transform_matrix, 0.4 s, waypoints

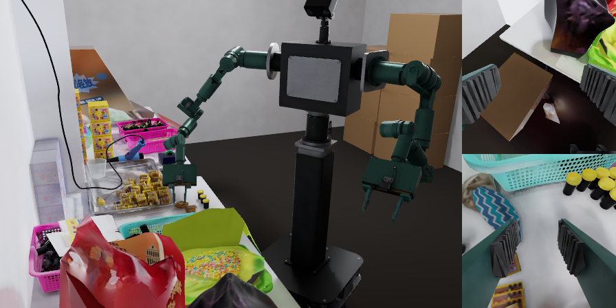R 505 -378 89, 54 45 -71, 66 -75 3, 40. L 550 478 322, 73 1 -68, 1 -100 0, 80. Base. Camera 1695 792 909, -75 -56 -34, -60 80 0
right matrix: 0.522 0.662 0.538 0.505 0.486 -0.749 0.450 -0.378 0.701 0.027 -0.713 0.089; gripper: 0.040
left matrix: 0.680 0.012 0.733 0.550 0.007 -1.000 0.010 0.478 0.734 -0.002 -0.680 0.322; gripper: 0.080
base: 0.000 0.000 0.000

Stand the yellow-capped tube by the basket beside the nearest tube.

right matrix: 0.502 0.539 0.676 0.622 0.318 -0.842 0.435 -0.370 0.804 -0.003 -0.594 0.053; gripper: 0.039
base: 0.000 0.000 0.001
